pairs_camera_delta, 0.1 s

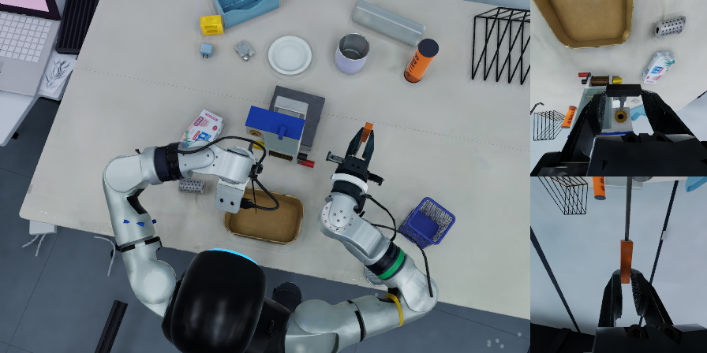R 183 -77 900, 35 -88 33, -93 -34 11, 13. L -42 -24 987, 8 -4 100, -96 -28 6, 45. Camera 1130, 0 -28 -96

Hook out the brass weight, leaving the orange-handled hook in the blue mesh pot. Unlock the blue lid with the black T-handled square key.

R: position x=+1 y=+0 z=-3 rotation rx=+0.6 ry=+0.0 rz=-0.1 grip=-13 | L: position x=+2 y=-4 z=-7 rotation rx=+0.8 ry=+1.1 rz=-0.6 grip=-12
